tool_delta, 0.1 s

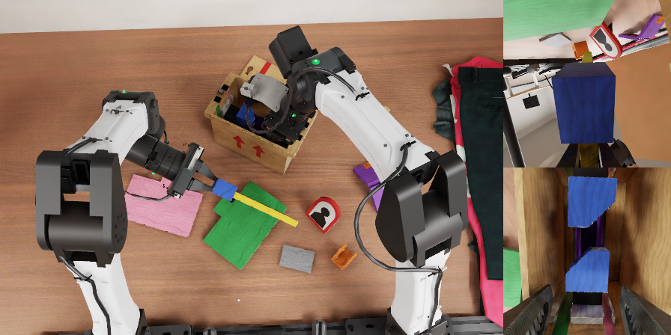R 54 766 384, -24 96 12, 46 0 89, 55. L -56 748 244, 87 35 -34, 44 -26 86, 12. Camera 896, 0 93 36, 100 0 0

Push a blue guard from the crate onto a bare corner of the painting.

R498501508499498502501 L500500500500500500488
